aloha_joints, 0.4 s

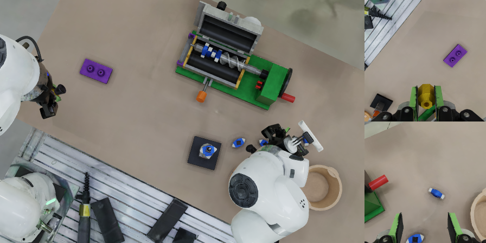R joints 19 -17 14 -142 -45 135 92, 478 -216 168, 55 -32 -77, -48 -88 2, 58. L joints 0 -44 -6 -129 -5 85 -139, 303 356 344, 0 0 -100, 72 70 0, 23. Camera 275 16 1325, 10 5 -99, 44 -90 0
[-0.009, -0.776, -0.097, -2.250, -0.079, 1.490, -2.434, 0.26, 0.333, -0.291, 0.246, -2.470, -0.782, 2.363, 1.609, 0.67]

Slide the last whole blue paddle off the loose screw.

[-0.009, -0.776, -0.097, -2.250, -0.079, 1.490, -2.434, 0.00, 0.474, -0.494, 0.165, -2.571, -0.623, 2.463, 1.252, 0.66]
